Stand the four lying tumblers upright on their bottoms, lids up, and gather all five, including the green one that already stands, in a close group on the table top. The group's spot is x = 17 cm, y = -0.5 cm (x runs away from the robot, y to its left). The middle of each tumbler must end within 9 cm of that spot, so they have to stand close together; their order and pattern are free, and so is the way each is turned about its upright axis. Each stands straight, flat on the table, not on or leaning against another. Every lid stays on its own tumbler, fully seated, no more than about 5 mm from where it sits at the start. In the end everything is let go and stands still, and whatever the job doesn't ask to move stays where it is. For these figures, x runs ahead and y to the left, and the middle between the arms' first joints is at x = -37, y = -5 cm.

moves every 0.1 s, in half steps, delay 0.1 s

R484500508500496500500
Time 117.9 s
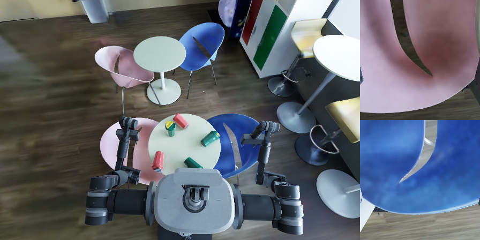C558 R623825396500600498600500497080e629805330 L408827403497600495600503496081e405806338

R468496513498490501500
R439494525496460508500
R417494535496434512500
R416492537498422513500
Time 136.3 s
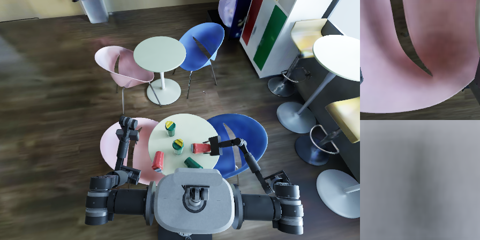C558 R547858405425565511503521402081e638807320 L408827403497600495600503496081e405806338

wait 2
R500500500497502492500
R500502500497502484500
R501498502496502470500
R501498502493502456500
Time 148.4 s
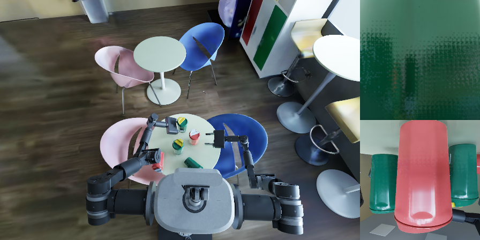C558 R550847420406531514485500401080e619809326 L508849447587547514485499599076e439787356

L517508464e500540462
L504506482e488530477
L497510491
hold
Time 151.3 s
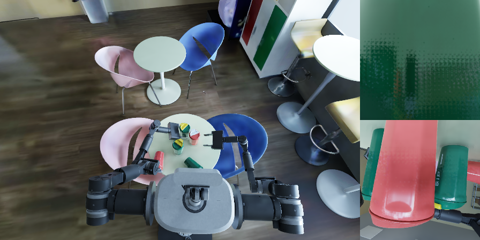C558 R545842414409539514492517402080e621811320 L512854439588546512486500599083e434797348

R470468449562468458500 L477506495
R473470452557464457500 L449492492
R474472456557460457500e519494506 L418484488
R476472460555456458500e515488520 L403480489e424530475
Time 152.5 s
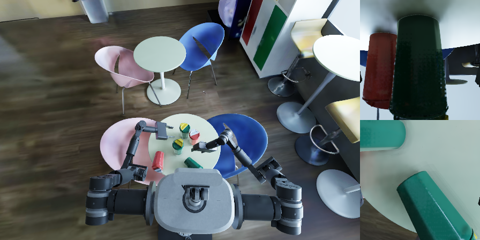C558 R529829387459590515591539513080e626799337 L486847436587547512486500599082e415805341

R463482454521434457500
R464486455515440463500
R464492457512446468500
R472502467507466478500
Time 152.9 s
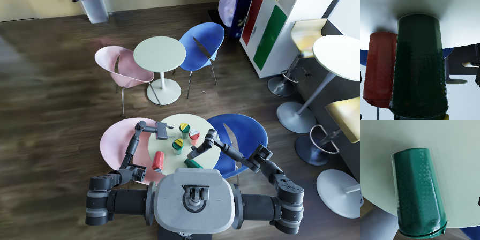C558 R523827377480597513581508557080e615789350 L486847435587547512486500599082e413805341

R480508477503482490500
R490506489501492496500
R497502497
hold
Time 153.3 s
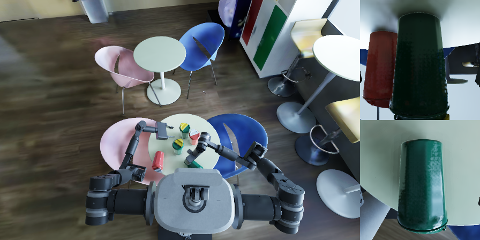C558 R519828373486598514574501567080e610786352 L486847435588547512486500599082e413805341

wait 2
R499514504503500503500
R496528508506500504500
R499554509515500514500
R496574508523498524500
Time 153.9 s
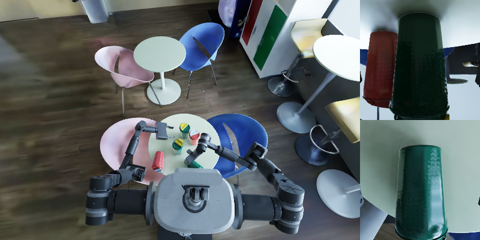C558 R518831375483597518574500568080e612788350 L486847435588547512486500599082e413805341

R509592495516498516500
R513598489506500506500
R511582490
R509564490
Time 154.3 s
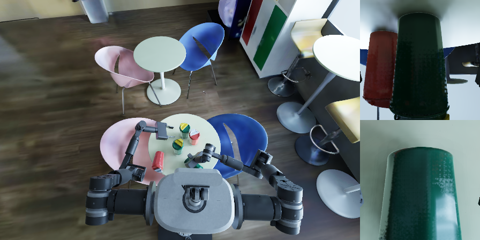C558 R518848375472592528573501568080e622796342 L486847435588547512486500599082e413805341

R504542494
R502528495
R501516497
R502510499
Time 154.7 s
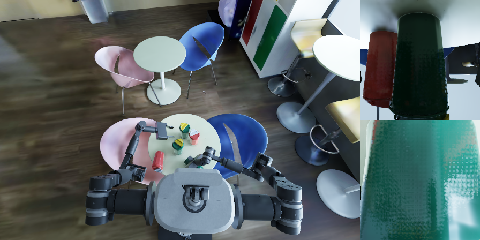C558 R519856374472592528573501568080e623798338 L486847435588547512486500599082e413805341

R502504499
hold
hold
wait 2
R500500500500500500460
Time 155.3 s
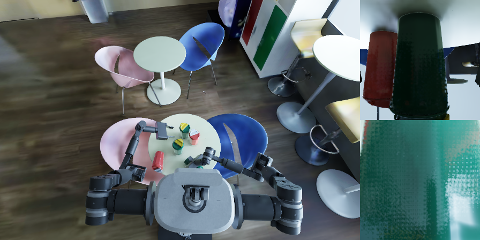C558 R519857374473592528573501568080e623799338 L486847435588547512486500599082e413805341

R500500500500500500460
R500500500500500500460
R500500500500500500460
R500500500500500500460
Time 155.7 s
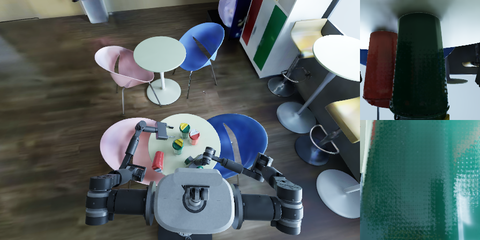C558 R519857374473592528573501568073e623799338 L486847435588547512486500599082e413805341

R501482502501504502490
R501464502499506504490
R503462508489536525490
R508466516480564541490
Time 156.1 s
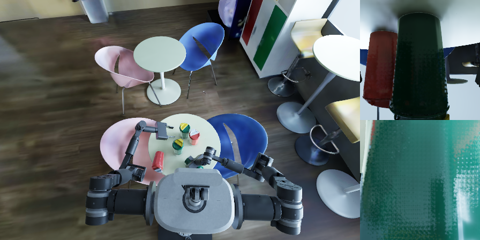C558 R519853375470591528578506563073e624800336 L486847435588547512486500599082e413805341

R513484514472572548490
R512492515469574551490
R515500514464574550490
R513502514460570550490
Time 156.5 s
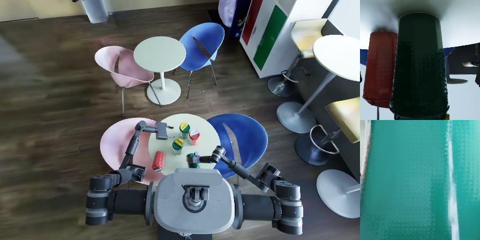C558 R521848379455584531589544511073e630807322 L486847435588547512486500599082e413805341

R512504515456568551490
R510504518454566552490
R510506518448564552490
R509506520446562552490
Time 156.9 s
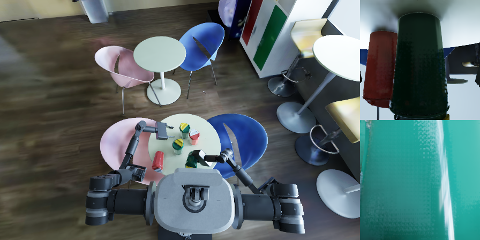C558 R523848383440573531557567452073e629815305 L486847435588547512486500599082e413805341

R506506523444560551490
R504506524440556552490
R500504530438552553490
R496504533435550552490
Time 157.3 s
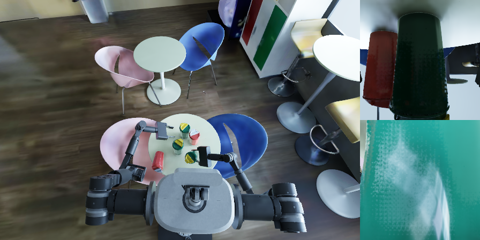C558 R524848388427560531503548412073e622819294 L486847435588547512486500599082e413805341

R488504538440540546490
R481504543447534542490
R479504539469520526490e439498514
R479504532489508510490e456496519
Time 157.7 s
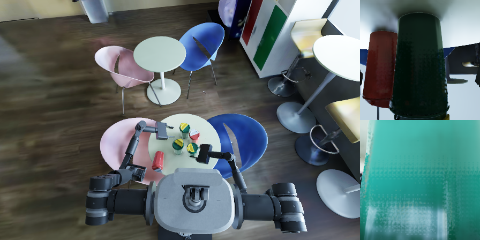C558 R521851396418548531466503406073e610820292 L486847435588547512486500599082e413805341

R488500519495502504490
R496496506
R499496503
hold
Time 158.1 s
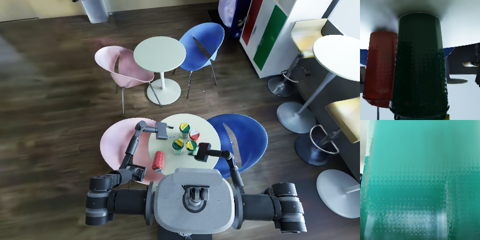C558 R519851398417548530466500406073e606819294 L486847435588547512486500599082e413805341

hold
R496504508
R494508513500502500490
R493512515
R494518513
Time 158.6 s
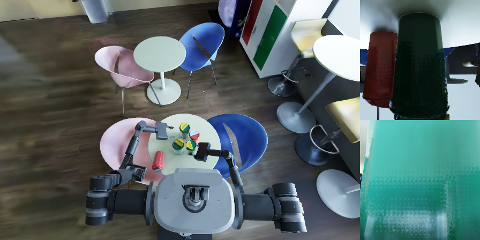C558 R519852399418548530465500406073e605819295 L486847435588547512486500599082e413805341

R496516508
R499512503
R498508501
R500504500
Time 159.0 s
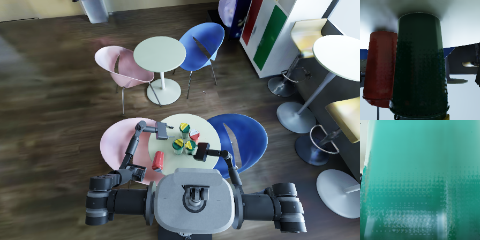C558 R518856400418548530465500406073e604819296 L486847435588547512486500599082e413805341

hold
hold
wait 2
R500500500501500502514 L495492485504504505500
R498500501501500502507 L488484472508506510500
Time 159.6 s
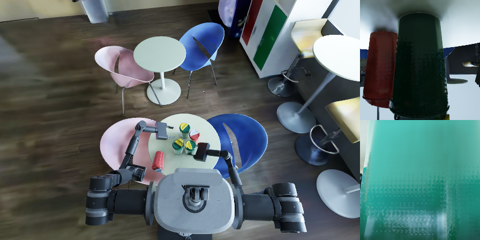C558 R518856400417547530465500406074e604819296 L486847435587547512487499599082e412805341

R500502500498500501505 L481476458523514524500
L477470446536524538500
R508498497 L479468444541534545500
R515498495 L479468446540538550500
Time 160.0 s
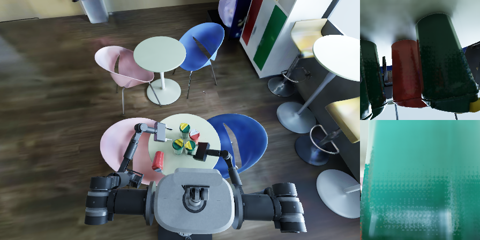C558 R518855401417547531465500406081e604819296 L483841426577563511503479598082e407809335

R550494481 L481470451538542550500
R582488468 L482472453536546549500
R594484466 L481472456531550548500
R592476466 L481474456526552550500
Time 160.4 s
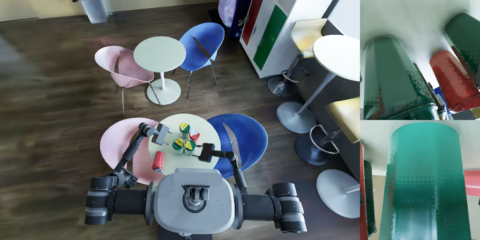C558 R529852397417546531465500406080e611820292 L478836415553584510544463582082e400806339

R568478477e533504467 L479476458521554550500e495464554
R542486486e514502478 L482474460519556549500e504462554
R517492494 L483476457512558547500
R504498499 L483480457508560548500
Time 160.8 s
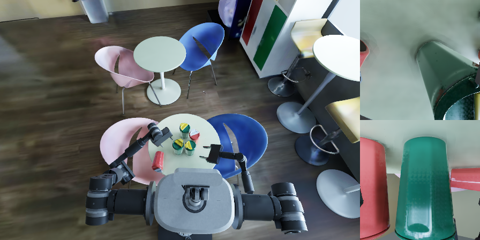C558 R541848393417547531465500406080e618821287 L474832405523597507583477550082e399799349

L481482456504560547500
L482482453499560547500e550480529
L483488455495552540500e558498510
L491496450490546533500
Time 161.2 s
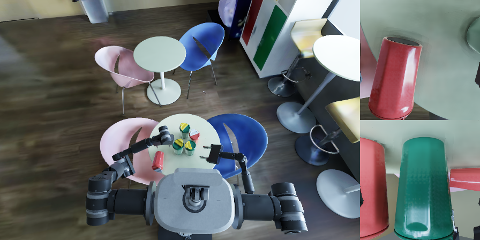C558 R541848393417547531465500406080e618821286 L468828395490599505599509508082e404792358

L489506462493530523500
L490510476496514512500e524528473
L494506487498506505500e521530469
L504506488
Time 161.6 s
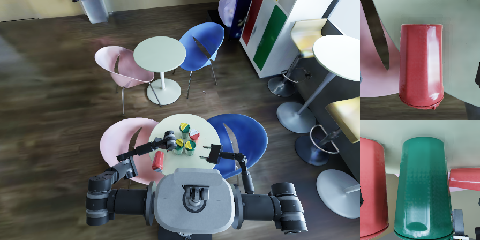C558 R541848393417547531465500406080e618821286 L465829389476597504596524489082e410794357

hold
hold
L495514498504500499500
L492528494506502498500
L482556489520504497500e472550438
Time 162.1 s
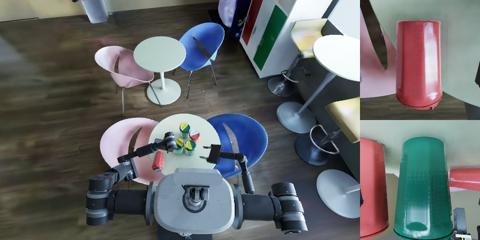C558 R541848393417547531465500406080e618821286 L466831388477597505597524488082e410797353

L478574491533506497500e457566411
L477594476521504499500
L471600478509504501500
L472582486e477540427
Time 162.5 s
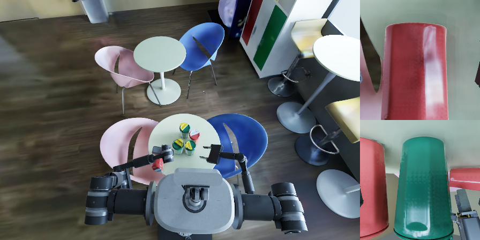C558 R541848393417547531465500406080e618821286 L462846387480595523597523489082e402806340

L475564489e500540426
L491546486
L493530492
L495516498e518520460
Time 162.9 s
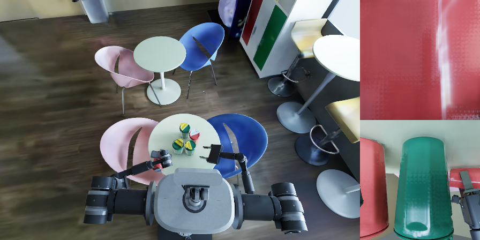C558 R541848393417547531465500406080e618821286 L459858385480595524597523489082e400813329

L497508497e527524450
L504508492
L502504495
hold
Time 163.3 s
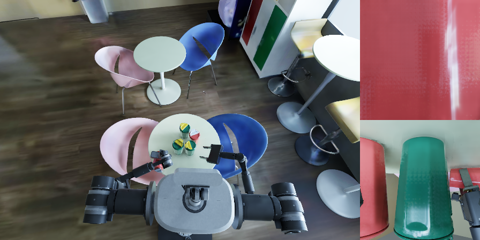C558 R541848393417547531465500406080e618821286 L458860385479595524597524489082e403815324

hold
hold
L500500500500500500460
L500500500500500500460
L500500500500500500460
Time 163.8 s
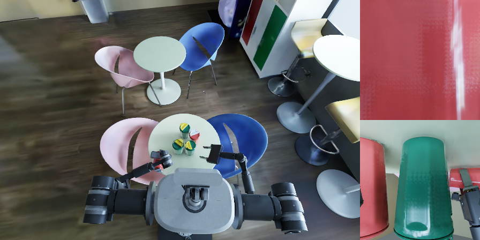C558 R541848393417547531465500406080e618821286 L458860385479595524596524489075e403815324

L500500500500500500460
L500500500500500500460
L499484503501492497490
L498468505501486497490
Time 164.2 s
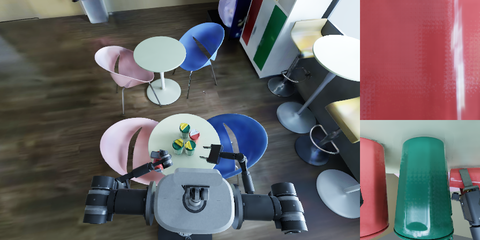C558 R541848393417547531465500406080e618821286 L458859385479595524597524491075e405815323

L495464516506452487490e558516465
L491468524513420476490e582520449
L494480521516410467490
L491482529520408466490
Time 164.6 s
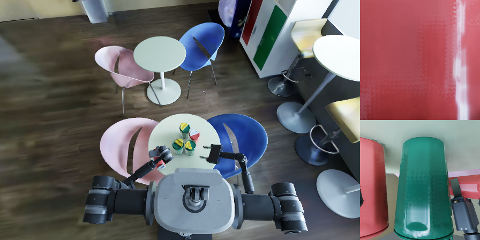C558 R541848393417547531465500406080e618821286 L455853389480595523594512533075e414817318

L488486534523412462490
L490488537527416461490
L488492540530422458490
L492496545533426455490e506508449
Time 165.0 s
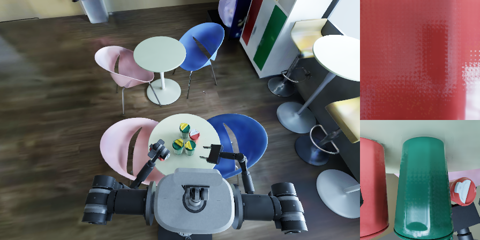C558 R541848393417547531465500406080e618821286 L453849398491594532553478582075e423819307

L497498547531438449490e484510453
L499498553532450447490
L505500551526460440490
L512502549523472437490e468506456
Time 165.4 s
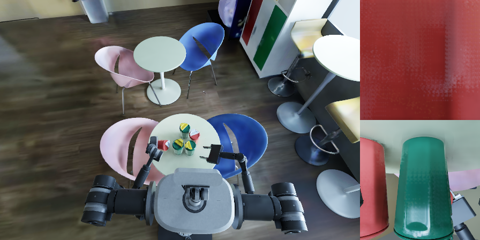C558 R541848393417547531465500406080e618821286 L454847410509584553499447585075e423821297

L518502551516482435490e438506481
L521506548510494437490
L524502547502502438490
L530500545496510438490
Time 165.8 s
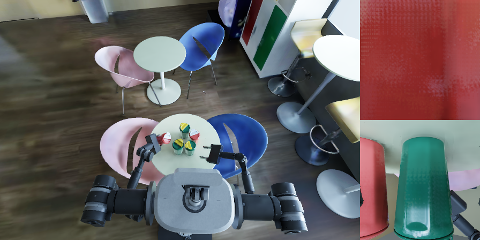C558 R541848393417547531465500406080e618821286 L461848420542566563463449578075e414821293

L534498543491516442490
L537500540486520446490
L547500532479526450490
L553500531476528455490
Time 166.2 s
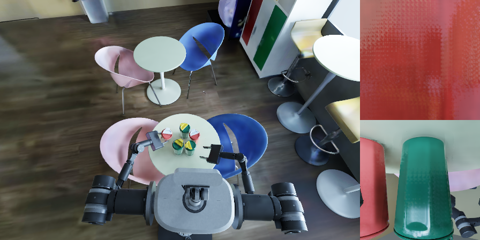C558 R541848393417547531465500406080e618821286 L472848426575545549457477587075e400819306

L564500520478526465490
L575498508481524475490
L561496498491514486490
L541496496499504496490
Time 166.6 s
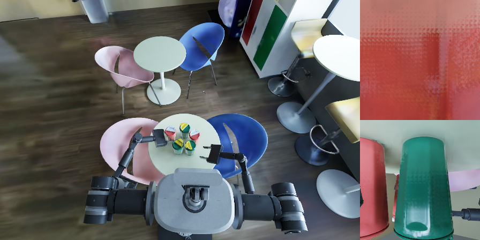C558 R541848393417547531465500406080e618821286 L485849428591531528471499596075e399813325

L521500495
L508500499
hold
hold
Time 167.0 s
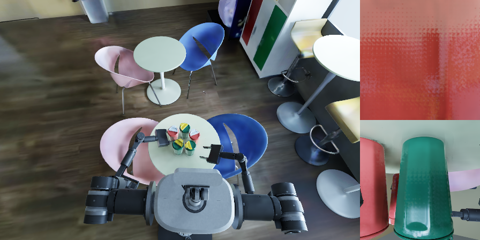C558 R541848393417547531465500406080e618821286 L489849427591531526472500596075e401813326

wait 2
L507506496
L514512491498502501490
L516520490
L511526494
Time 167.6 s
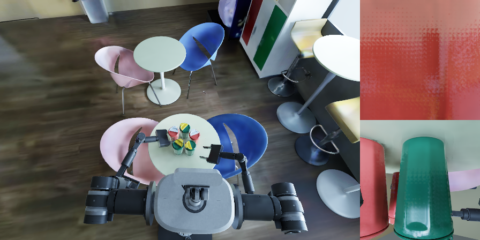C558 R541848393417547531465500406080e618821286 L490850427591531526473500596075e402813326

L507522496
L503516497
L500508500
L501504502
